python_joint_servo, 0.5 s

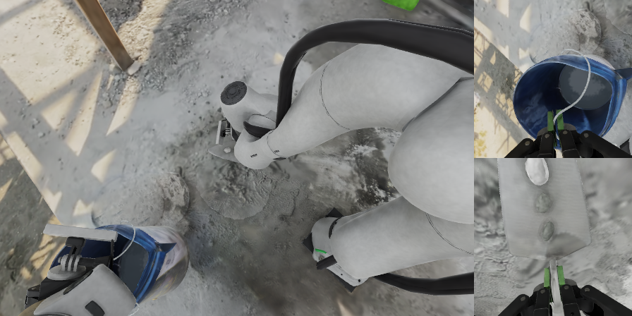R joints -21 5 19 -148 -21 141 -28, 387 -289 69, -19 -19 -96, 71 -71 0, 11. L joints -18 -62 7 -158 17 120 28, 345 224 400, 43 5 -90, -64 -69 -34, 5. Camera 199 3 876, 25 -24 -94, -69 -73 0
right.servo_j([-0.367, 0.093, 0.338, -2.589, -0.360, 2.454, -0.483])
right.gripper.move(0.011)
left.servo_j([-0.312, -1.082, 0.118, -2.760, 0.296, 2.097, 0.497])
left.gripper.move(0.005)

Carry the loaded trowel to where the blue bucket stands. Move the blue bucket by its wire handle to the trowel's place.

right.servo_j([-0.256, 0.170, 0.406, -2.488, -0.383, 2.401, -0.399])
right.gripper.move(0.000)
left.servo_j([-0.294, -1.211, 0.129, -2.806, 0.300, 2.020, 0.532])
left.gripper.move(0.000)
